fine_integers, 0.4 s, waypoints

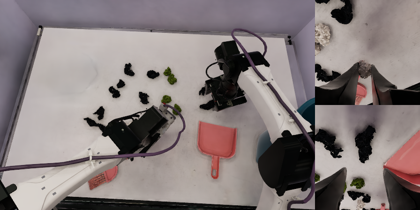R 420 -194 72, 5 -12 -99, -94 -34 0, 61. L 252 53 67, 24 -19 -95, -65 -76 0, 18. Camera 147 2 763, 34 1 -94, 4 -100 1
42038,-19400,7241,25064,-17617,1664,6105,25152,5307,6665,28218,-10362,4432,1825

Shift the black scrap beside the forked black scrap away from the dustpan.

42410,-20568,2699,24920,-17594,1653,6108,30204,10226,6685,28232,-9772,5212,1341
